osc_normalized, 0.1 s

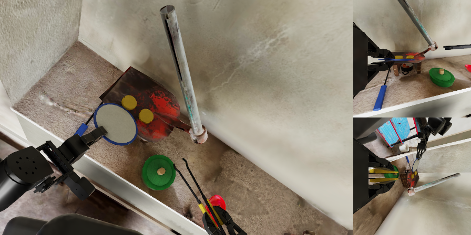R 229 -383 217, 68 65 -34, 69 -73 0, 32. L 387 10 179, 75 -52 -41, -34 23 -91, 5. Camera 144 53 1004, 40 -29 -87, 19 -90 39

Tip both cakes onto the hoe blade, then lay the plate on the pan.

[0.000, 0.000, 0.000, 0.000, 0.000, 0.000, 0.40, -0.034, 0.028, -0.004, -0.007, -0.017, 0.002, 1.00]
